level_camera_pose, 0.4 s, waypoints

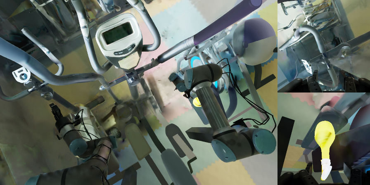R 510 1649 289, 72 57 -39, 50 -4 86, 70. L -479 1010 98, -65 39 65, -10 80 -59, 51. Camera 2074, 0 98 18, 100 0 0
R627912322572557461550496586070 L380753274435539565490580441051

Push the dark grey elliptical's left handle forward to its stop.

L394713272437524574449559438031
